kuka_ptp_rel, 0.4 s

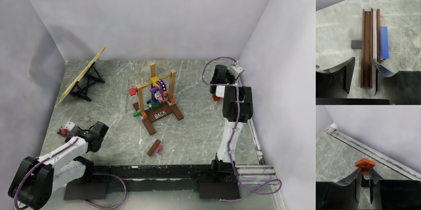R joints -4 125 72 27 51 20, 515 -472 79, 51 -82 -26, -85 -53 0, 14. L joints -23 58 16 -43 -62 -84, 160 382 45, 39 79 -47, 90 -44 1, 35. Camera -180 -11 963, 51 -2 -86, -1 -100 1

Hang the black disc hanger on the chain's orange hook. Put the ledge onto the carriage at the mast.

R: GRIP(0.0)
L: PTP_REL {A1 -0.50, A2 5.22, A3 -0.83, A4 3.21, A5 -0.61, A6 -2.31}
L: GRIP(35.7)
